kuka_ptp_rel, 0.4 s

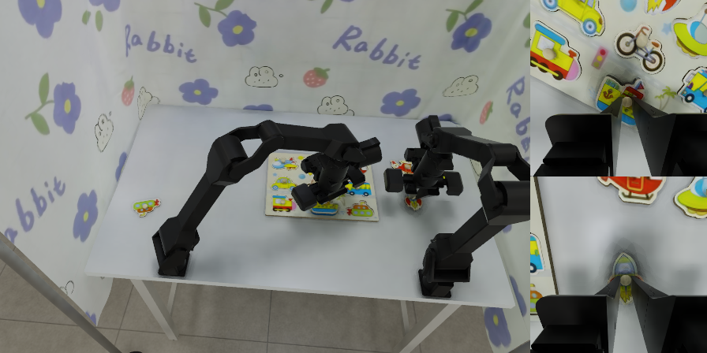R joints 5 83 44 -46 1 4, 238 -292 28, 10 0 -100, 1 -100 0, 10. L joints -63 124 98 -64 -6 -96, 200 -51 33, 9 5 -99, 54 -84 0, 10. Camera -404 56 881, 62 5 -78, 8 -100 0

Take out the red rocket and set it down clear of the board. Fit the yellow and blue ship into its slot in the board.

R: PTP_REL {A1 0.10, A2 0.82, A3 -0.94, A4 1.82, A5 0.01, A6 0.11}
R: GRIP(0.0)
L: PTP_REL {A1 0.11, A2 0.47, A3 -0.92, A4 1.40, A5 0.00, A6 0.12}
L: GRIP(0.0)
